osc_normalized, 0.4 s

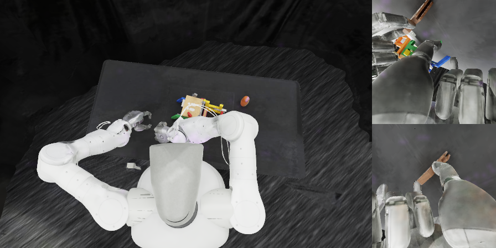R 373 100 63, 51 4 -86, 7 -100 0, 38, tips -47 -73 200, -46 -121 201, -24 -78 98, -3 -82 92, 18 -87 80. L 429 189 77, 8 -50 -86, 99 11 2, 31, tips -46 73 197, -45 112 197, -25 75 101, -5 78 96, 15 80 86. Camera 42 -27 1288, 30 1 -96, 2 -100 -1

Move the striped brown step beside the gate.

[-0.005, 0.001, 0.087, 0.000, 0.000, 0.000, 1.00, 0.000, 0.000, 0.000, 0.000, 0.000, 0.000, 0.000, 0.000, 0.000, 0.000, 0.000, 0.000, 0.000, 0.000, 0.000, 0.000, 0.000, 0.000, 0.000, 0.000, 0.000, 0.29, 0.000, 0.000, 0.000, 0.000, 0.000, 0.000, 0.000, 0.000, 0.000, 0.000, 0.000, 0.000, 0.000, 0.000, 0.000]
